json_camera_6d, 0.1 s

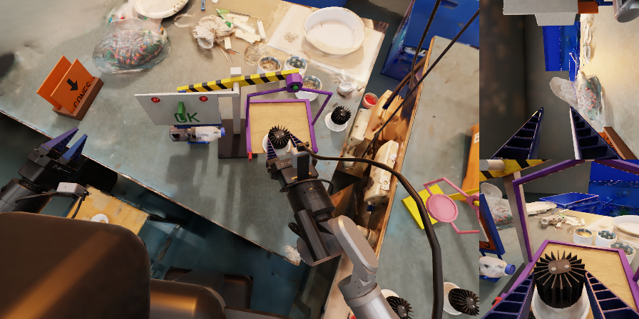R 108 -59 636, -29 -83 47, 96 -28 10, 59. L -411 -64 603, 52 -80 31, -1 35 94, 36. Camera 762, 0 -35 -94
{"right": {"position": [0.108, -0.059, 0.636], "rotation": [-0.047, -0.477, -0.877, 0.956, -0.275, 0.098], "gripper": 0.059}, "left": {"position": [-0.411, -0.064, 0.603], "rotation": [0.854, 0.489, -0.179, -0.007, 0.354, 0.935], "gripper": 0.036}}

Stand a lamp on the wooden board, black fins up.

{"right": {"position": [0.101, -0.084, 0.649], "rotation": [-0.040, -0.477, -0.878, 0.956, -0.273, 0.105], "gripper": 0.044}, "left": {"position": [-0.411, -0.064, 0.603], "rotation": [0.854, 0.488, -0.179, -0.006, 0.354, 0.935], "gripper": 0.036}}
